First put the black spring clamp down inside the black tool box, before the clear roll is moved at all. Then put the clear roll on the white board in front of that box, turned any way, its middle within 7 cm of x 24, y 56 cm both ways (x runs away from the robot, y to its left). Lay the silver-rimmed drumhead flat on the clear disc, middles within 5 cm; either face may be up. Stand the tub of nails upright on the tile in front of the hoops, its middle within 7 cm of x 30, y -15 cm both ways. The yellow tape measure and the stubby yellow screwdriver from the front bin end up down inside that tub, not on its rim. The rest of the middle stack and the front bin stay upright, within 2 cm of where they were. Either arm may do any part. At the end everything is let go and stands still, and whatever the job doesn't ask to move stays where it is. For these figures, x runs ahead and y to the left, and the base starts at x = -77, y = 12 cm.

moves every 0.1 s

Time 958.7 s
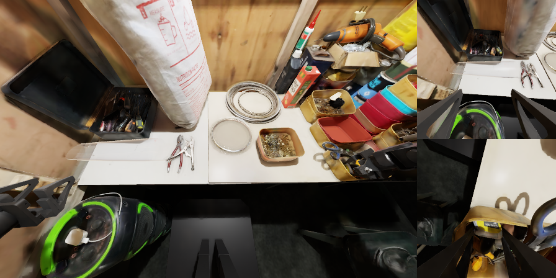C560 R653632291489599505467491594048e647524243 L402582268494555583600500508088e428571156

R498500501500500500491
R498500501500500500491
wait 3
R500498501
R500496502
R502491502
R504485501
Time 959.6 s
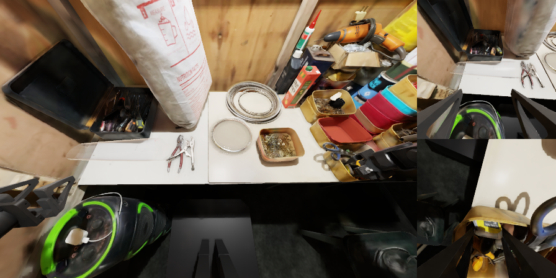C560 R652632290489599503467493594048e647523243 L402582268494555583600500508088e428571156

R504477503
R506470504
R508464503
R507460505
R506464507503500499490
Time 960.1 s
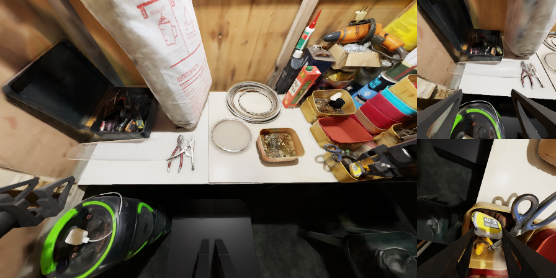C560 R653620289488599501466495594048e648517239 L402582268494555583600500508088e428571156

R506471507503500499490
R505481506503500499490
R506487505503500499490
R507490504503501499490
R507491504503501498490
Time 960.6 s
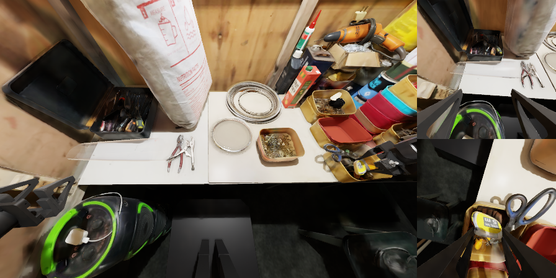C560 R652617290487599501465494594048e648515237 L402582268494555583600500508088e428571156

R508491503503501498490
R507490503503501499490
R506492503
R502496503
R500499502
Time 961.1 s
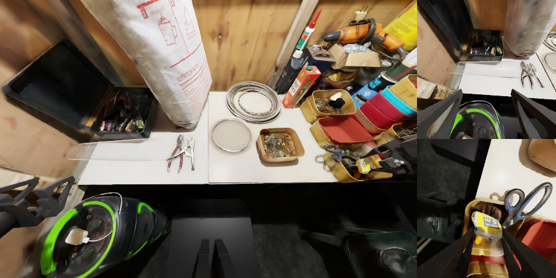C560 R654614290489599503466493594048e649514236 L402582268494555583600500508088e428571156

hold
hold
R494496500
R488491500
R472487505499502501490
R459486510498504502490
